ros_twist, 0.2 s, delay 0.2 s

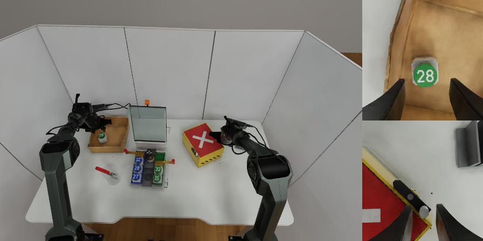R 448 -272 127, 39 -11 -91, -32 -95 -2, 24. L 526 385 101, 24 6 -97, 23 -97 0, 46. Camera -103 -45 923, 65 -1 -76, 1 -100 2

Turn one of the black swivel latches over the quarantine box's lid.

right_twist: {linear: {x: 0.005, y: 0.028, z: -0.001}, angular: {x: -0.01, y: 0.01, z: -0.01}}
right_gripper: {position: 0.025}
left_twist: {linear: {x: -0.002, y: -0.009, z: 0.000}, angular: {x: -0.01, y: 0.03, z: -0.01}}
left_gripper: {position: 0.047}
